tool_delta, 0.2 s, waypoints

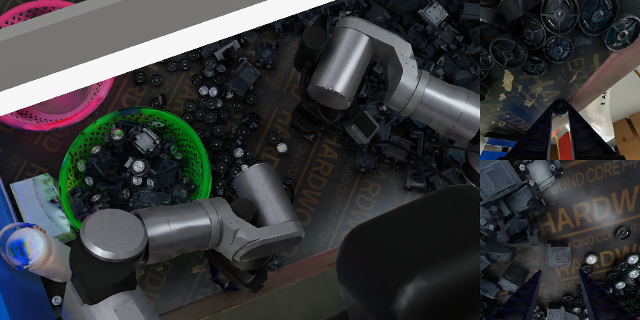R 128 1148 406, -1 100 1, -63 0 -78, 54. L -33 1192 116, -24 94 -25, 73 1 -68, 23. Camera 1211, 0 96 28, 100 0 0

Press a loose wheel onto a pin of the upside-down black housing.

R500499500501501501501 L499500501500500501505
